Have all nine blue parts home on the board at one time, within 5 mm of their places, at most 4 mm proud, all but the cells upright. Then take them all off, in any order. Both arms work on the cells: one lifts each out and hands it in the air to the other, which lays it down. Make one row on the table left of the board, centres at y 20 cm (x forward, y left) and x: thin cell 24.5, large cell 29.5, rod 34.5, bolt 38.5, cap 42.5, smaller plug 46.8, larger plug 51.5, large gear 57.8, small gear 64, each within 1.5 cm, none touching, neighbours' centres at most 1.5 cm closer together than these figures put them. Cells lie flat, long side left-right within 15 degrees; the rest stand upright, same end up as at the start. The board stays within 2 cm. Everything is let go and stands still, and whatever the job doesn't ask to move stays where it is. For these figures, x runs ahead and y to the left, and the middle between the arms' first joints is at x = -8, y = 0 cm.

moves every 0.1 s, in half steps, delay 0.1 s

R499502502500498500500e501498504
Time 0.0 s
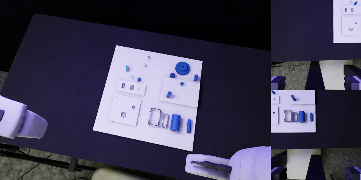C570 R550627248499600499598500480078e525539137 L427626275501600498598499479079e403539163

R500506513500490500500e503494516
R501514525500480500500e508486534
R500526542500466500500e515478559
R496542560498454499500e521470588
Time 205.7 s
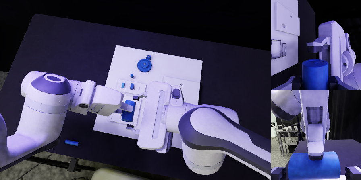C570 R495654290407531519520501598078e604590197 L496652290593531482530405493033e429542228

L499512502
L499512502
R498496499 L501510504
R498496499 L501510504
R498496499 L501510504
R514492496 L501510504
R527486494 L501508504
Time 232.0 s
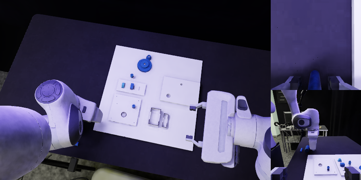C570 R538650281407531519521500598077e607582166 L446696295500600500598500479036e443551235

hold
L499484497
L497470495
L508440496
L520410496
L554416496
L582436492
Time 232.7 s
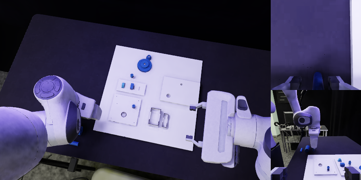C570 R538650281407531519521500598077e607582166 L446691298498600501598502478036e443549232

L597462490
L572482491
L570492499
L572496504
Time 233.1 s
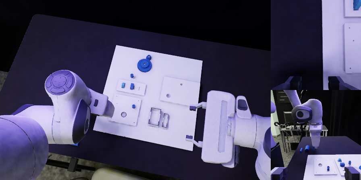C570 R538650281407531519521500598077e607582166 L458685298502600501598498478036e443546227

L585500510498496506500
L568504509498498506500
L572508510498498508500
L574510511498498508500
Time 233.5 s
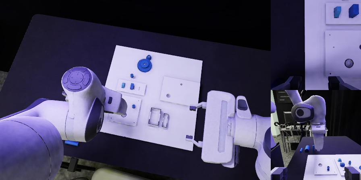C570 R538650281407531519521500598077e607582166 L468684300503600501598497479036e446547226

L586508514498498508500
L567506513500498506500
L572506512500498506500
L574506512500498506500
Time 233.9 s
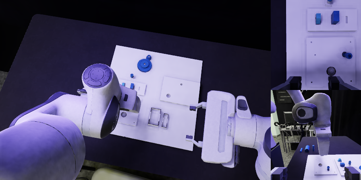C570 R538650281407531519521500598077e607582166 L481685302503600501598497479036e452551226

L582504513498498506500
L583512515498498506500
L575520515500498508500
L553522510500498508500
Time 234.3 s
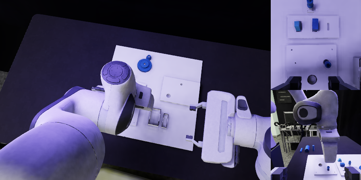C570 R538650281407531519521500598077e607582166 L493685304504600500598497479036e456555227

L531526508500498508500
L516528503500498508500
L506528500500496506500
L504526499501496504500
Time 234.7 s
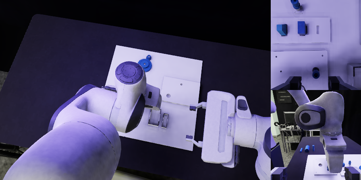C570 R538650281407531519521500598077e607582166 L498689305502600500597498478036e461559228

L504522499
L504520501
L505518504
L505518506502494501500
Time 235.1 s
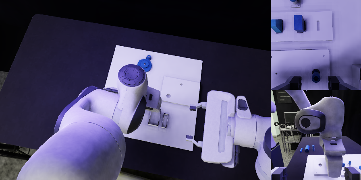C570 R538650281407531519521500598077e607582166 L498693304500600499597500477036e462561229

L505518504502494501500
L505512504503494499500
L505508504503494499500
L505504504
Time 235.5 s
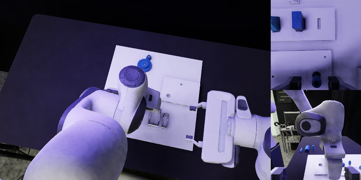C570 R538650281407531519521500598077e607582166 L498695304500600499597500478036e463563230

L505500504
L505498504
L505498504
L504500501
hold
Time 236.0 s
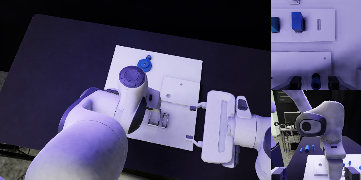C570 R538650281407531519521500598077e607582166 L498695305500600500598500479036e463563230

hold
hold
L500500500500500500463
L500500500500500500463
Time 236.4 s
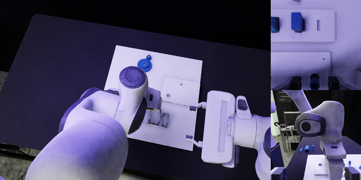C570 R538650281407531519521500598077e607582166 L498695305500600500598500480028e463563230

L500500500500500500480
L500500500500500500489
L500500500500500500489
L500500500500500500489
L500502500
L500506500
L500506500
L500504500
L500504500
L500504500
L500504500
L500504500
L500504500
L500504500
L499498497
L497492497
L495484494
L495474494
L495464494
L495454494
L493424496
L493392496
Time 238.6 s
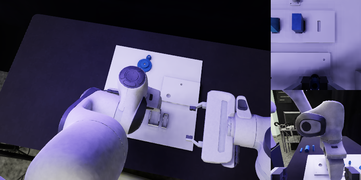C570 R538650281407531519521500598077e607582166 L498695305501600500598500480011e463563230

L462394494
L430406489502502501490
L400432479
L411456470
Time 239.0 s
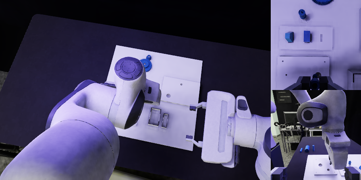C570 R538650281407531519521500598077e607582166 L497686309502600503598499481012e460558228

L409468470499506502490
L408474471501508503490
L396476476502508501490
L413474477500508500490
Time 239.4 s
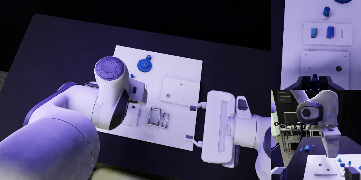C570 R538650281407531519521500598077e607582166 L483684308500600503599501483012e455554227

L411470476500508500490
L409468476501508498490
L401470475501508498490
L418470474499508497490
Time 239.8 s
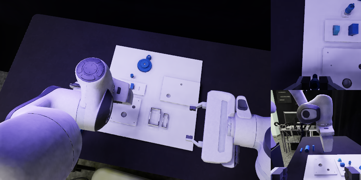C570 R538650281407531519521500598077e607582166 L471684308499600505599502483012e451552228

L416472474499508497490
L414474473501508496490
L405476475501508496490
L424478474499508496490
